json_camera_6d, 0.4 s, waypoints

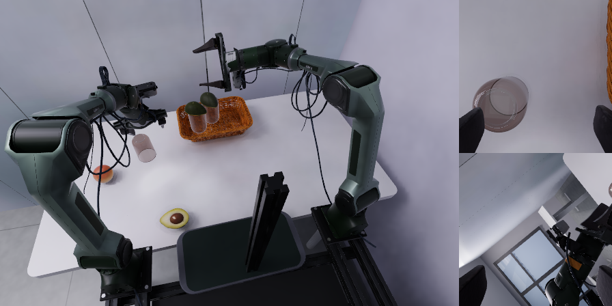R -86 -257 711, -97 13 19, 17 96 24, 89. L -282 -87 807, -3 27 96, 96 -27 11, 93. Camera 727, 0 -62 -79
{"right": {"position": [-0.086, -0.257, 0.711], "rotation": [0.148, -0.267, 0.952, 0.169, 0.955, 0.242], "gripper": 0.089}, "left": {"position": [-0.282, -0.087, 0.807], "rotation": [-0.294, -0.924, 0.244, 0.955, -0.275, 0.108], "gripper": 0.093}}

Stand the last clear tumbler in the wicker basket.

{"right": {"position": [-0.088, -0.254, 0.707], "rotation": [0.131, -0.260, 0.957, 0.174, 0.956, 0.236], "gripper": 0.089}, "left": {"position": [-0.314, -0.059, 0.789], "rotation": [-0.406, -0.876, 0.260, 0.903, -0.341, 0.259], "gripper": 0.091}}
